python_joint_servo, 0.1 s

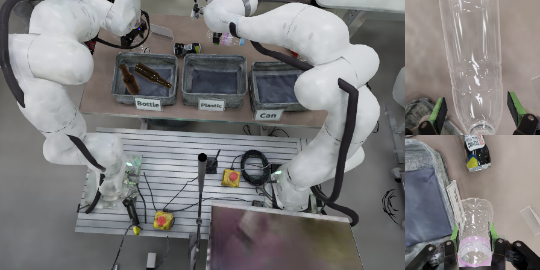R joints 25 19 11 -95 -6 117 -41, 551 -30 157, 8 1 -100, 99 -15 8, 46. L joints 3 12 -10 -122 19 137 -74, 591 367 47, 11 17 -98, 83 -56 0, 87. Camera -202 4 1004, 33 1 -94, 6 -100 1
right.servo_j([0.444, 0.329, 0.197, -1.651, -0.099, 2.038, -0.707])
right.gripper.move(0.046)
left.servo_j([0.053, 0.207, -0.182, -2.127, 0.323, 2.400, -1.298])
left.gripper.move(0.087)

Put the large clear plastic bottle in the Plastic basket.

right.servo_j([0.505, 0.214, 0.229, -1.855, -0.181, 2.199, -0.670])
right.gripper.move(0.006)
left.servo_j([0.050, 0.246, -0.170, -2.128, 0.344, 2.444, -1.311])
left.gripper.move(0.083)
